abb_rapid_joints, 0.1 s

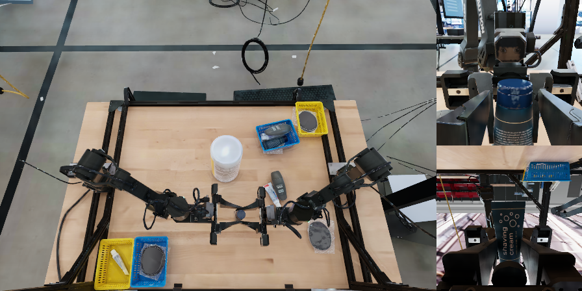R joints 32 107 30 77 32 1, -144 -51 147, 1 100 -1, -100 1 0, 31. L joints -22 113 51 62 -21 0, -145 -45 180, -2 -100 -1, -100 2 0, 39. Camera -280 15 1011, 41 0 -91, -1 -100 0
T_ROB_R: MoveAbsJ [31.7,106.9,29.7,76.5,32.1,1.3], vmax, fine, tool0;
T_ROB_R: g_MoveTo 31.5;
T_ROB_L: MoveAbsJ [-22.1,112.8,51.4,61.6,-21.0,0.4], vmax, fine, tool0;
T_ROB_L: g_MoveTo 39.3;

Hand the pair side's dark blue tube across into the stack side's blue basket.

T_ROB_R: MoveAbsJ [31.8,106.9,29.7,76.5,32.2,1.3], vmax, fine, tool0;
T_ROB_R: g_MoveTo 0.0;
T_ROB_L: MoveAbsJ [-22.0,113.0,52.0,61.2,-21.3,0.5], vmax, fine, tool0;
T_ROB_L: g_MoveTo 0.0;
